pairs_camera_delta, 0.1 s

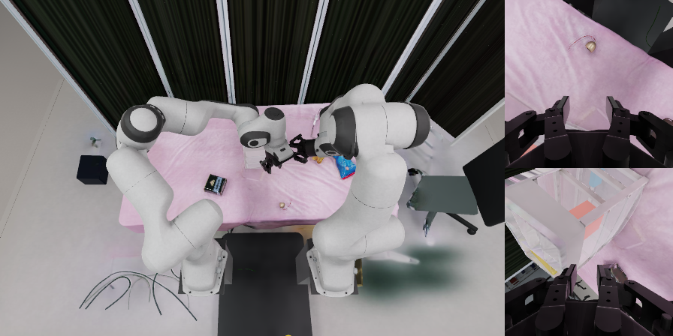R 163 -81 1259, -75 4 66, 27 93 25, 26. L 98 0 1233, 7 58 81, -85 46 -26, 44. Camera 1323, -2 -45 -89

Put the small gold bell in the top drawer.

R: position x=+4 y=+6 z=+10 rotation rx=+5.7 ry=-1.6 rz=+0.1 | L: position x=+10 y=+24 z=+14 rotation rx=+1.4 ry=-1.4 rz=-1.6 grip=-1
